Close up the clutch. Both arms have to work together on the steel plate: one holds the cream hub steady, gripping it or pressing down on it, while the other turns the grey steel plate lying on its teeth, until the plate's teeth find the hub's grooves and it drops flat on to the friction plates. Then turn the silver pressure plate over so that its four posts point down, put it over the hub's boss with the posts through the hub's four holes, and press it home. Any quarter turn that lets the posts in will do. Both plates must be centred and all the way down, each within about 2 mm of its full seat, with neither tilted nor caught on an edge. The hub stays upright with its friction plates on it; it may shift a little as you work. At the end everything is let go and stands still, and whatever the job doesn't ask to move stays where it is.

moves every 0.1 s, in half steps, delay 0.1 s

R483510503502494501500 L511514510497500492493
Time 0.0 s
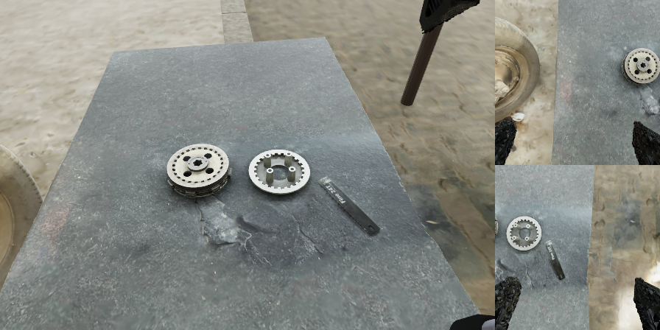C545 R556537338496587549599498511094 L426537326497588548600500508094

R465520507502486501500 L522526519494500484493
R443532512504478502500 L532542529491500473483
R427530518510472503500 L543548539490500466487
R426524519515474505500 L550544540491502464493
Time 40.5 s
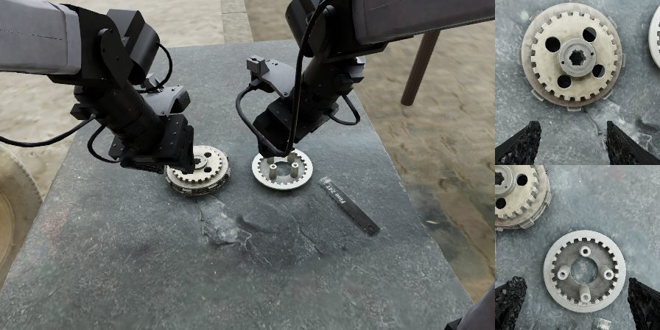C545 R511594357469591528567500574085 L469595344520595525596486478057

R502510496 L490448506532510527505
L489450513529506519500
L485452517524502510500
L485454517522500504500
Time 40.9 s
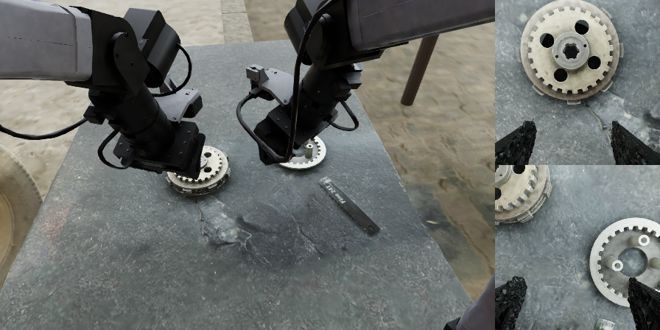C545 R512596357469591527567500574085 L470595343511595529596497472062

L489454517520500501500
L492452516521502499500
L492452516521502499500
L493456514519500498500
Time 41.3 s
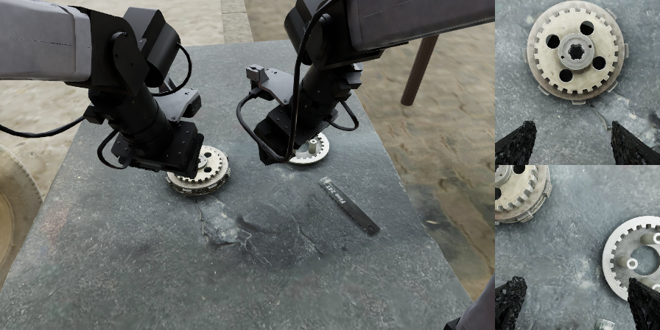C545 R512596357469591527567500574085 L469593344510594532596499471062

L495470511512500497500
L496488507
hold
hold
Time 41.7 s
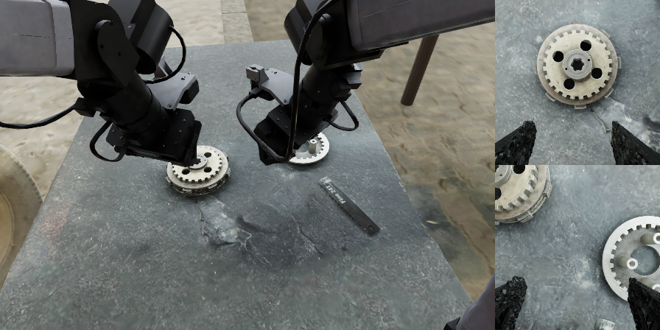C545 R512596357469591527567500574085 L469589345511592537595500470062

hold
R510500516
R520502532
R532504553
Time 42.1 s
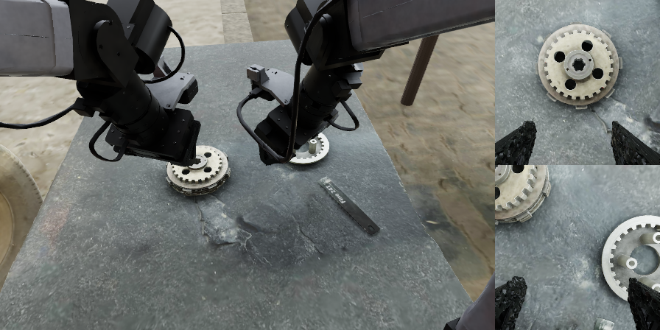C545 R513596358470592527567501574085 L469589345511592537596500471062

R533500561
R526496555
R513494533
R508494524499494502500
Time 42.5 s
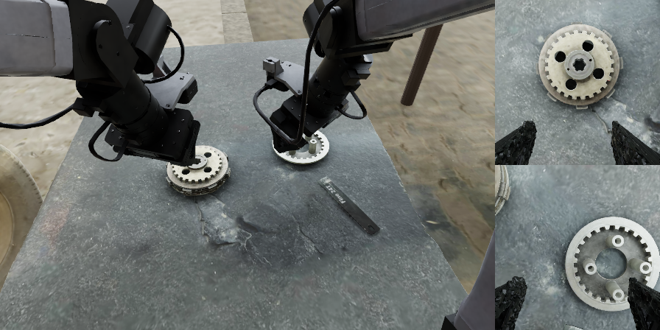C545 R519598367471592528569500573085 L469589345511592537596500471062

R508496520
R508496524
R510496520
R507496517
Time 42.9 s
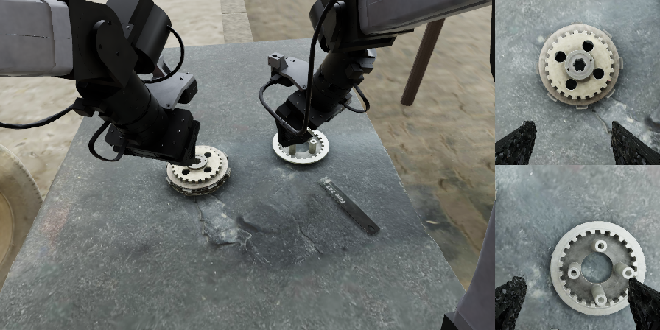C545 R521598370471592527568500573085 L469589345511592537596500471062

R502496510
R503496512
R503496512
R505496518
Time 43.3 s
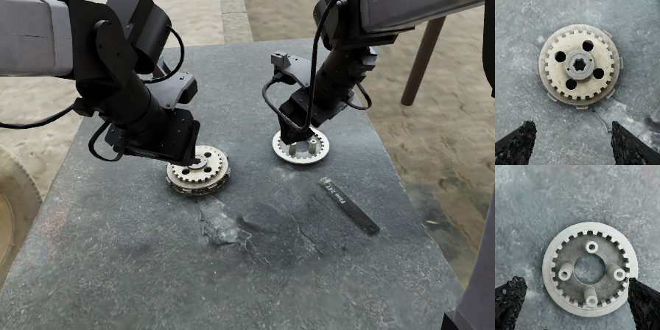C545 R522598372470592527567500574085 L469589345511592537596500471062

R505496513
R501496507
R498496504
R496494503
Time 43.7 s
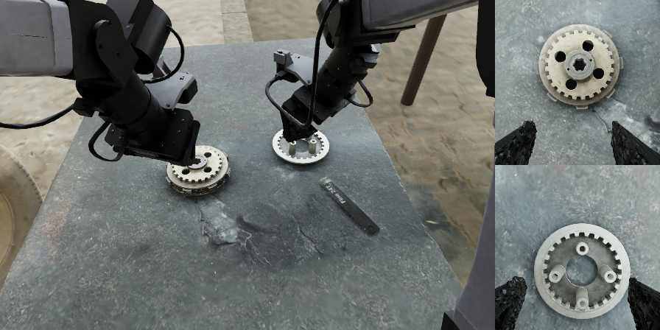C545 R523598373470592527567500574085 L469589345511592537596500471062

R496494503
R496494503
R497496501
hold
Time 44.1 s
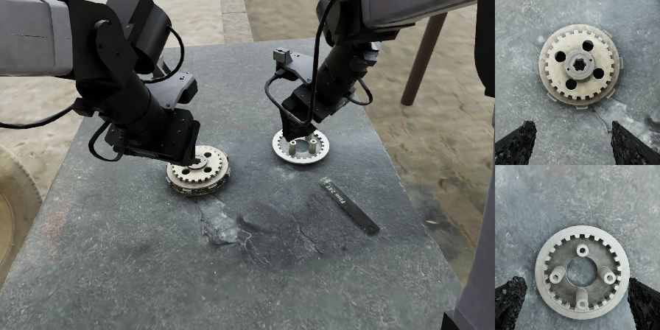C545 R522598374470591527567500574085 L469589345511592537596500471062

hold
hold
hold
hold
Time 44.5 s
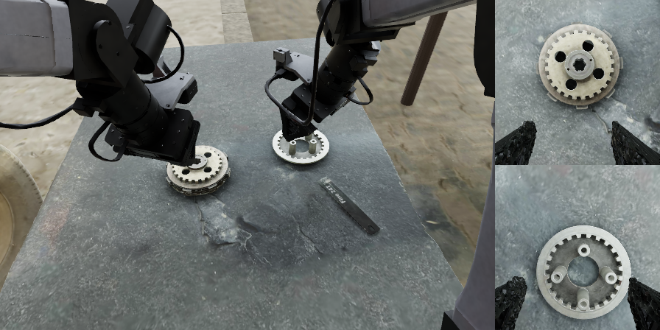C545 R522598374469592526567501574085 L469589345511592537596500471062

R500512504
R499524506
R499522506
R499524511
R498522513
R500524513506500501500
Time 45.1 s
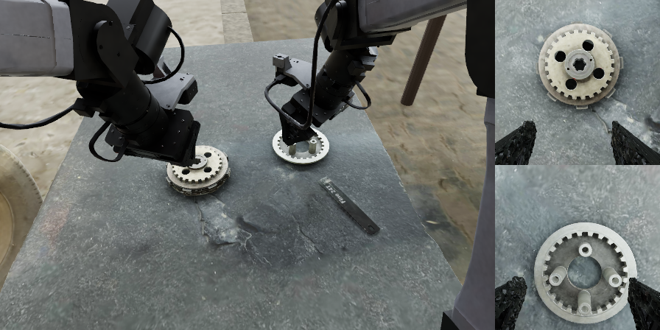C545 R522601374470592524567502574085 L469589345511592537596500471062

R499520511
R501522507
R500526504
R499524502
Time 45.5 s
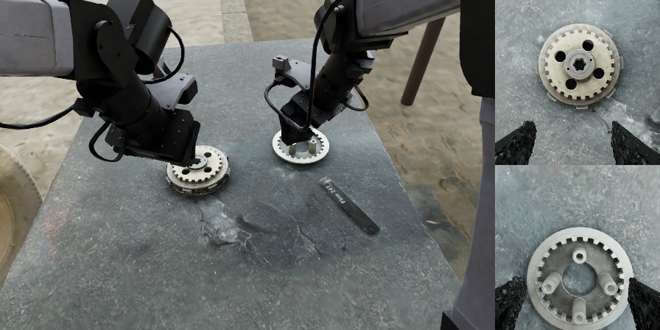C545 R522602376469592526567501574085 L469589345511592537596500471062

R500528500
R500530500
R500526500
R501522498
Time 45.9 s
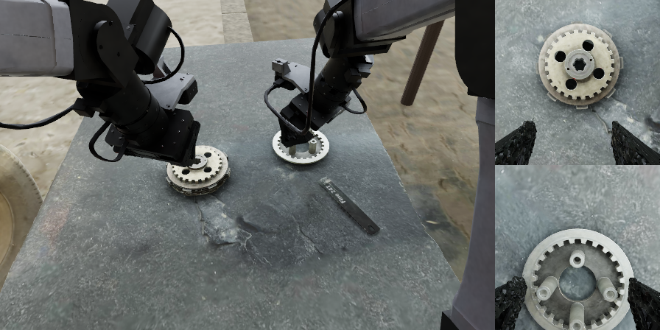C545 R522604376469592526567501574085 L469589345511592537596500471062

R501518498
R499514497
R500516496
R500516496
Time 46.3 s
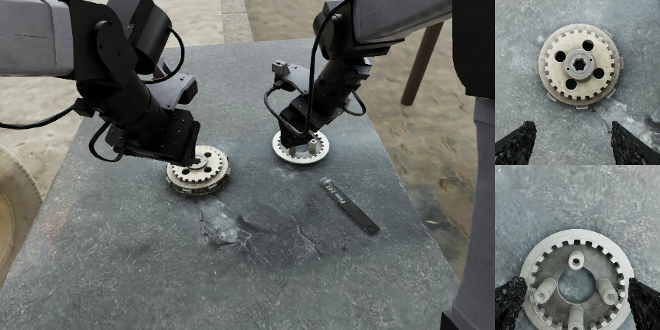C545 R522605376469592526567501574085 L469589345511592537596500471062

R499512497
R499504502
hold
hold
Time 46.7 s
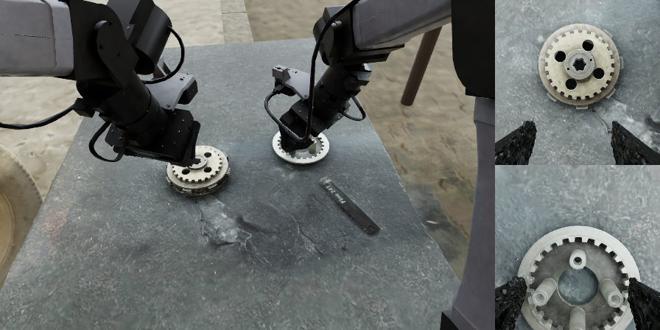C545 R522606376469591527567501574085 L469589345511592537596500471062

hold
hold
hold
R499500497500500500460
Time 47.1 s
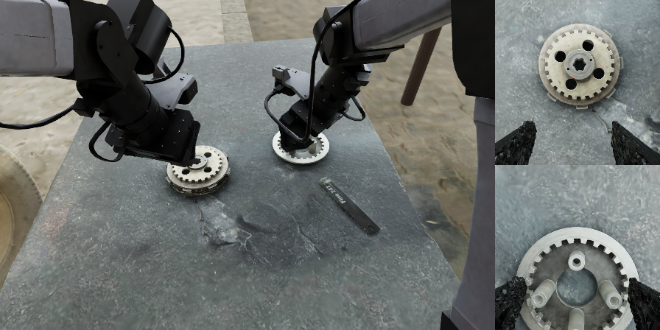C545 R522606376469591527567501574085 L469589345511592537596500471062

R501500498500500500460
R500500500500500500460
R499500497500500500460
R499500497500500500460
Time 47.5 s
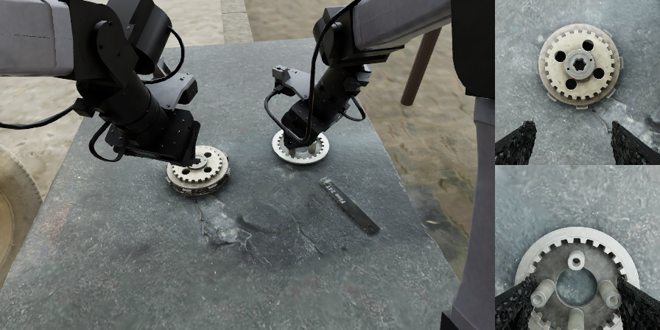C545 R522607376469591527567501574067 L469589345511592537596500471062

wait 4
R499478497 L498492508496496485500
R499456497499500502490 L495484515492492471500
R484440497492506516490 L493474523489490459500
R470424497488510530490 L501462530489490450500
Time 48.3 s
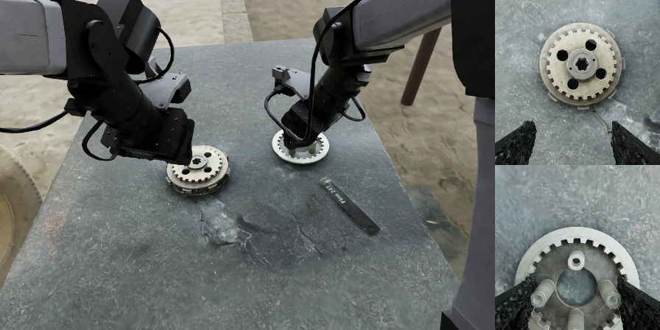C545 R522606375469592525567502574067 L466589347518592535596491475062

R456418499486514542490 L510456525489492446500
R452420503485516548490 L514460518485492444500
R449424500483518552490 L515462514483492443500
R445426500482518556490 L515460514482492442500
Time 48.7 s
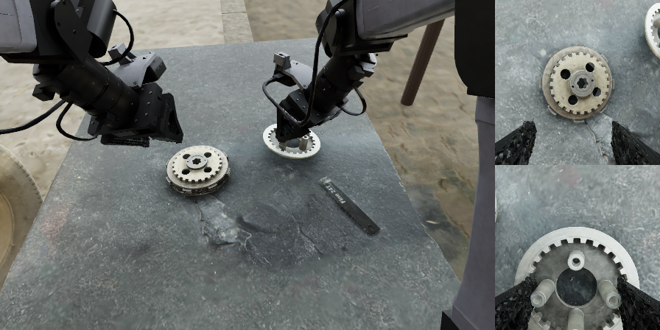C545 R516601374454586520569521569067 L464585353538586534592466482062

R444426501483520556490 L515458514482494440500
R442426505483520558490 L514454516482494440500
R441426507484518559490 L515454514482494440500
R441428507484518559490 L515452514482492440500
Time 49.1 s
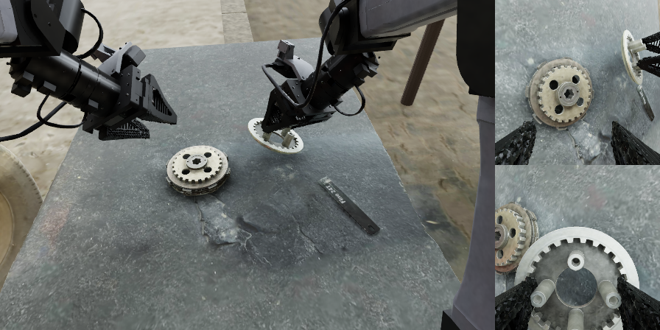C545 R509596373436575517568545559067 L463582357558576531581442490062

R443430503484518559490 L514450513482492438500
R444426506486518560490 L513450515482492438500
R443420508488518561490 L511448519482492438500
R440408513492516561490 L510446520483492438500
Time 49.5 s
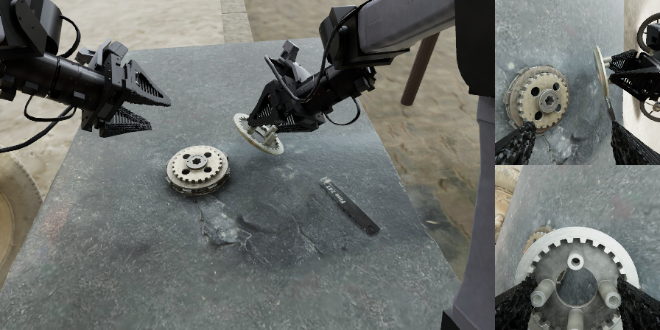C545 R503596371422560516560567543067 L462578360574560530563422501062

R439398515494516562490 L507442526486492438500
R435386515499514562490 L506440529490492439500
R431380513501514563490 L503438535492492438500
R433376514502512563490 L503436535492492438500
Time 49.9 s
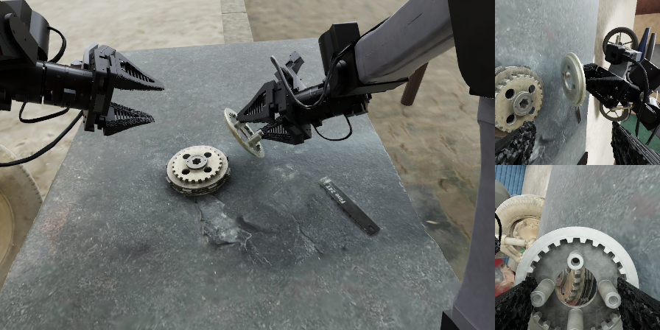C545 R496594370412543520547584526067 L462574364585541532540409512062

R437374516504514564490 L500440531491492437500
R440374518506512561490 L501452525487494440500
R454386517510508547490 L501464516490498453500
R460400514510506543490 L513462515495500464500
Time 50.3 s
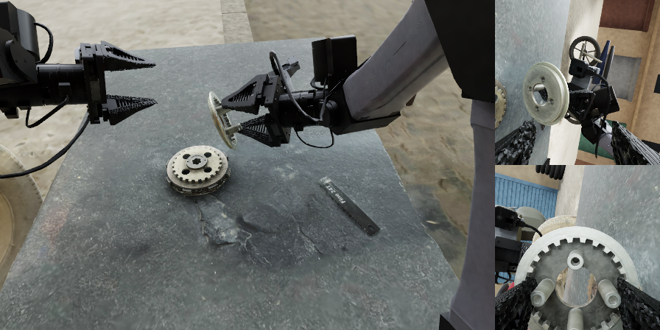C545 R488585371406521527527595518067 L461569368591520537513403520062

R468424511507506537490 L520464514500502473500
R470442507503508535490 L526470511500502478500
R471448508503508530490 L524474510500502482500
R480448513508510524490 L524480505502504487500
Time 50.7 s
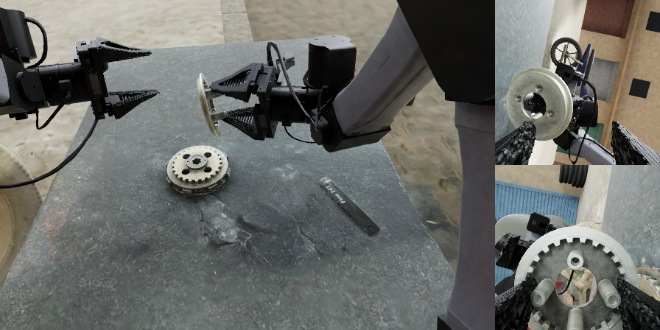C545 R484581370404509527513598513067 L461566371591510540501402521062

R485446517510512520490 L529486501502506492500
R487448518509514522490 L530490497501506494500
R483454516506514523490 L533498496500506496500
R482460514506512521490 L533502496
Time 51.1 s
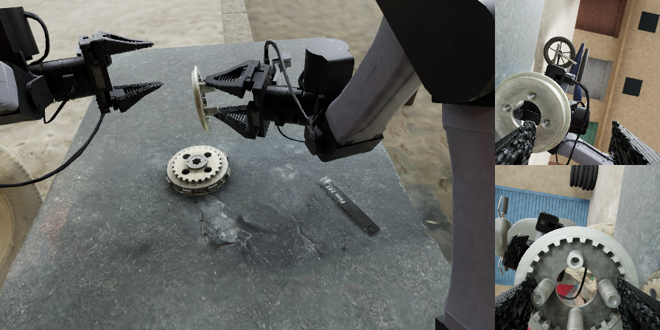C545 R482578370404502529506599512067 L464564372592506540498402520062

R488462514507512517490 L526504497
R494460517511512514490 L519506498
R497462519513512511490 L514506498
R498468517512510508490 L514508498
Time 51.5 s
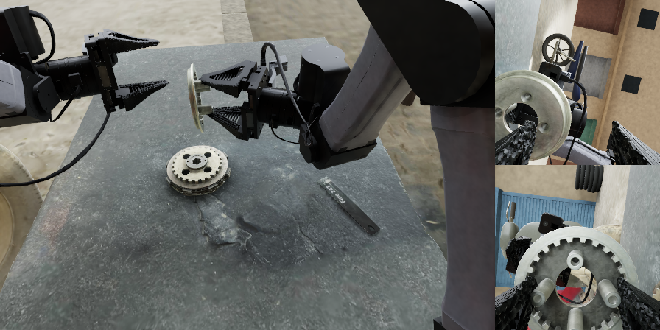C545 R480577370405499530502599510067 L465563372592506539498402520062

R498470517510510507490 L514508498
R497470516510508507490 L514508498
R497474514511508505490 L512508499
R497478510509506504490 L508506502
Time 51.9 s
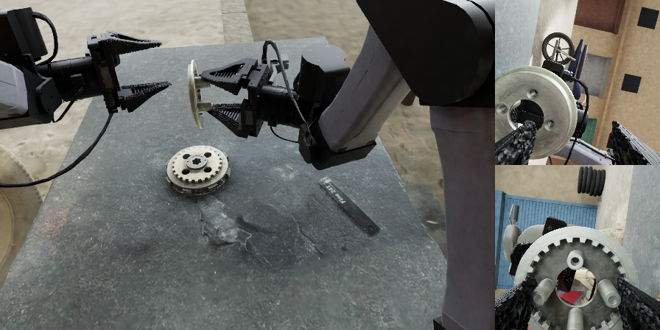C545 R480576370406497533501599511067 L467564371593506537498402520062

R498482508507504504490
R499488506
R500492504
R498494504
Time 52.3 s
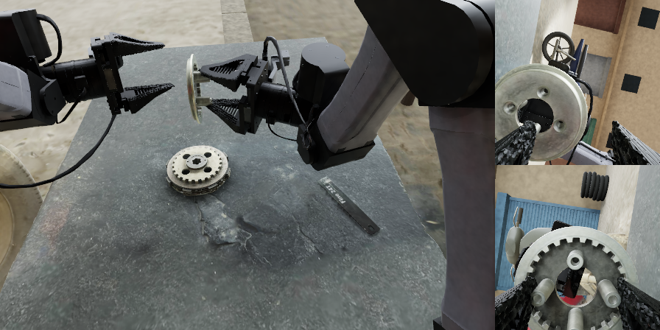C545 R480574371406495535499599514067 L467564371592506538498402520062

R498496504
hold
hold
hold
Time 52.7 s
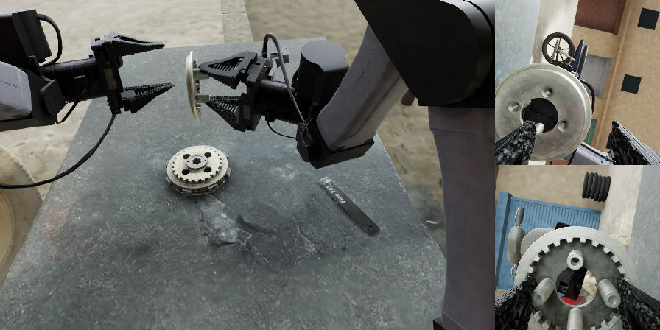C545 R480573372406494535499599515067 L467564372592506538498402520062

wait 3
L509500500500502500500
L520500501500504500500
L526502502500506500500
L529502505500506500500
L523500507
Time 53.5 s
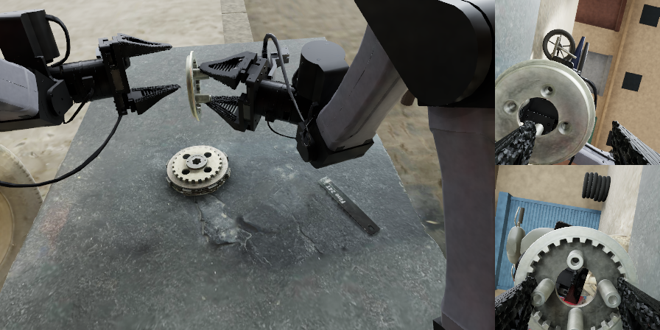C545 R480573372406494535499599515067 L471566371593506535498402521062

L520494510503504499500
L511490510
L511488510
L511484510506498501500
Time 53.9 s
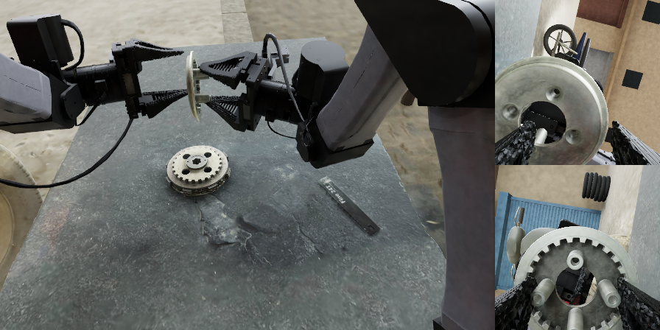C545 R480573372406494535499599515067 L474567371594506533498403523062

L509482509506498501500
L511484510
L512484508
L509484509
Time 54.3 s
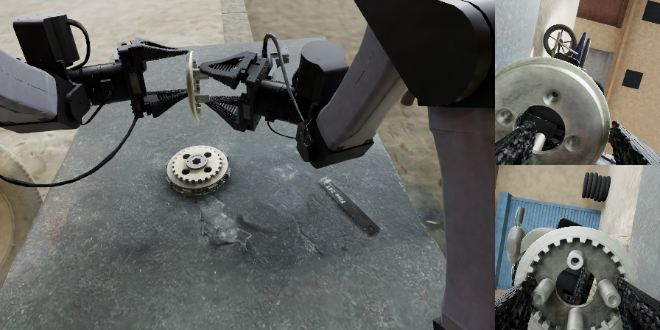C545 R480573372406494535499599515067 L476567371594506533498403523062

L505484507
L499486506
L496486507
L497486505
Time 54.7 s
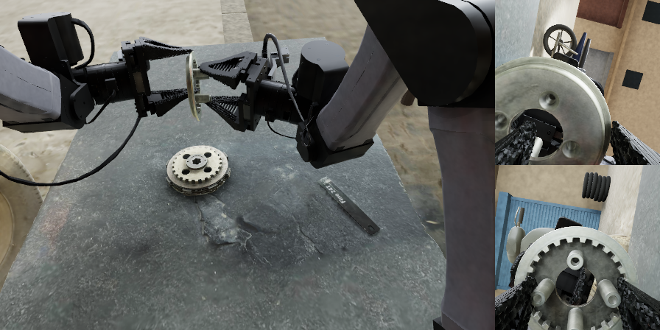C545 R480573372406494535499599515067 L477567372594506534498403522062

L497486505
L497486505
L497486505
L497488505
L497488505
L498490504
L499492502
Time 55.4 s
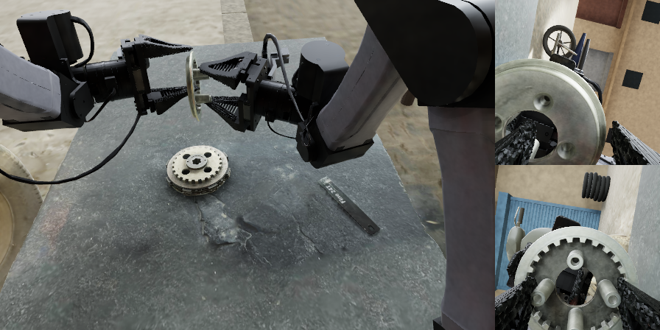C545 R480574372406494535499599515067 L477566372594506534498402521062

L497496501
L498496499
L498496499
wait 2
L498498499500500500460
L500496500500500500460
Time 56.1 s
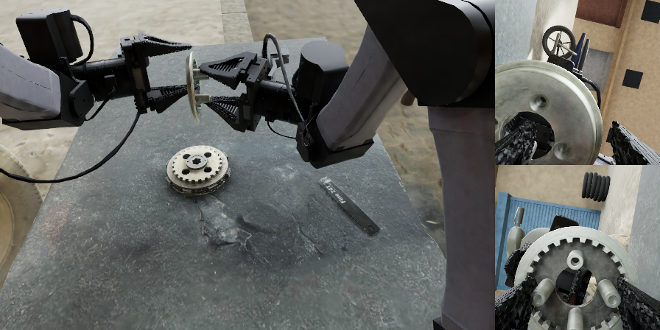C545 R480574372406494535499599515067 L477565372594506534498402521044

L500498500500500500460
L501500498500502500462
L499500497500500500462
L501500498500500500462
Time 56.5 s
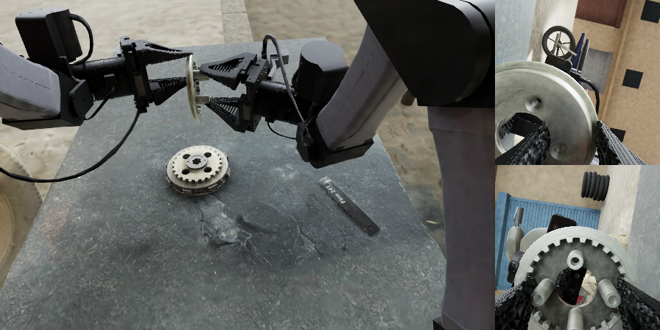C545 R480574372406495534499599514067 L477565372594506534498402520039

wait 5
R501498498502500501524
R501498498502500501524
R501498498502500501522
hold
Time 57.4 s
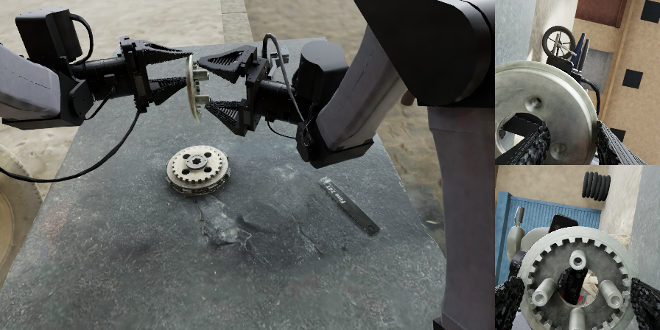C545 R480573372406494534499599515090 L477565372594506534498402520039

hold
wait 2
R519504503
R538504503
R563502513499500493500
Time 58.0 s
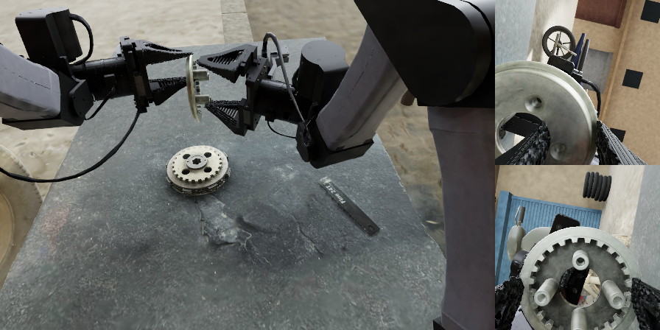C545 R481573372406493534499599516090 L477565372594506534498402520039

R583504521498502486500
R571504515498500486500
R550496520499498475500 L501506494502506514490
R532486529501498465500 L502514487506510529490
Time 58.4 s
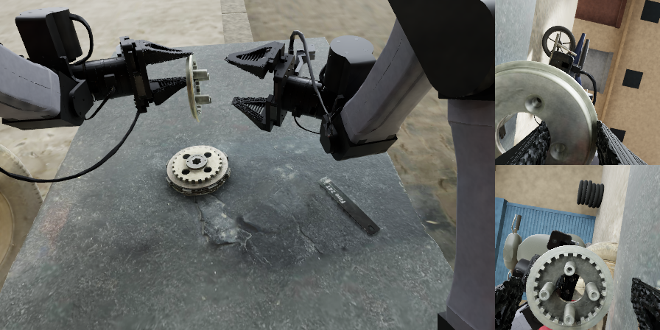C545 R493576377408499539505599514090 L477566372594507534499402521039

R531480542504498455500 L502514483510514543490
R539482548504502451500 L502510479517516548490
R545502544498504450500 L504518469513518551490
R544520537493504450500 L509530460508520551490
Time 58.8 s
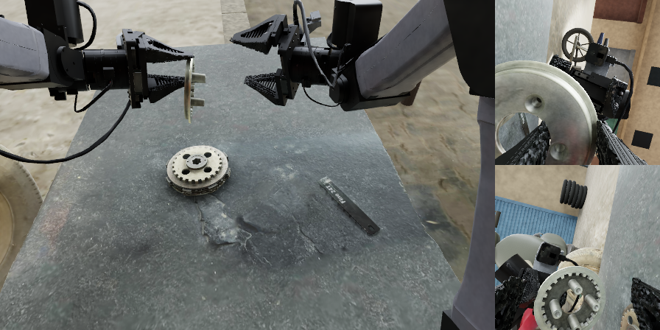C545 R497569387409514540524595521090 L476567373592525532521403513039

R538526523490504457500 L510534456506522552490
R533524514491504464500 L513532455506524552490
R527528500488504474500 L509530458506524552490
R521526493488502483500 L508530461506522552490
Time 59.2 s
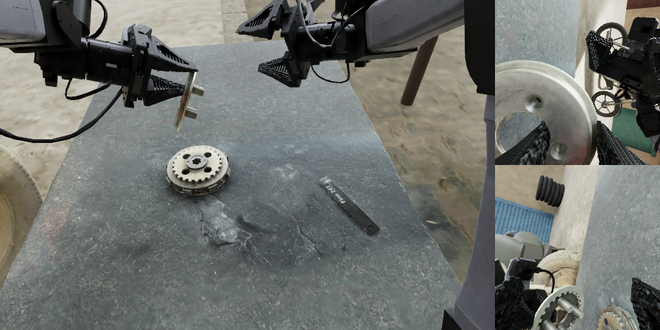C545 R500570392414529542540589521090 L477571369584547526547412506039

R516522490489502490500 L505528462507522550490
R514512494494502495500 L504524464507522550490
R512504497495502496500 L503518466508522551490
R512502497 L503512470510522552490
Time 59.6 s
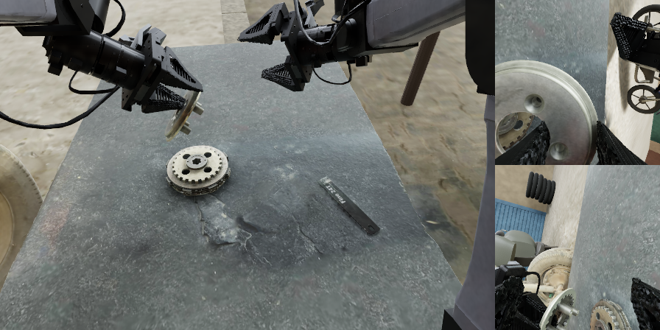C545 R501572391415533541543588518090 L477577365572566521568427499039

R511500496 L502508470511522550490
R507496499 L501502471513520551490
R503492499 L498498472513520551490
R500490500 L496498476513520551490
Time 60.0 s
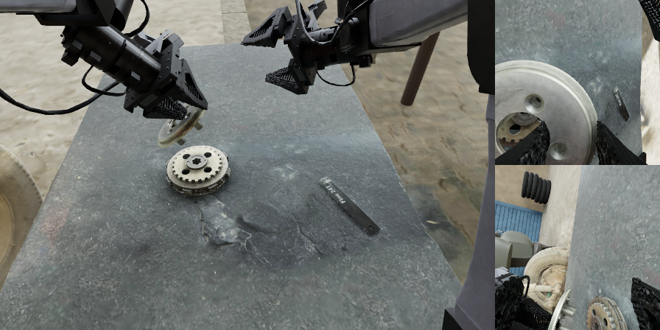C545 R502574391416535541545588516090 L478581361555582519584446489039

R498490499 L495500478513520551490
R498490499 L494502477512518553490
R498490499 L491500478512518553490
R498490499 L490500475512518553490
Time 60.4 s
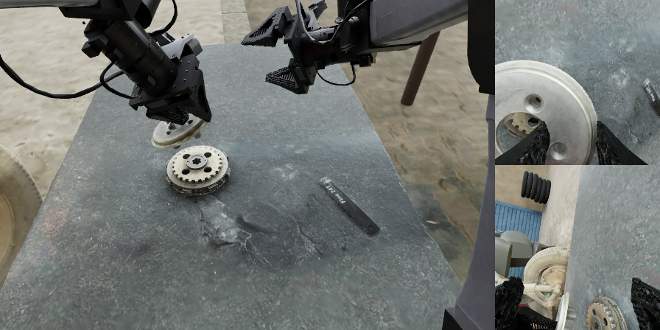C545 R502573391416535541545588516090 L479583359535591520593469479039

R498492499 L489512477511518554490
R498492499 L489524477511518554490
R498492499 L493536479506512543490
R498492499 L492538485501508530490
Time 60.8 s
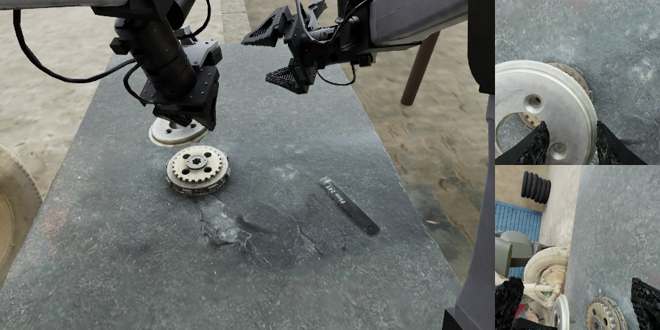C545 R502573391416535541545588516090 L480586356516596523595492469039

R500494500 L494530499503504517490
L496524507505504512490
L502528505502504510490
L504524502500504509490
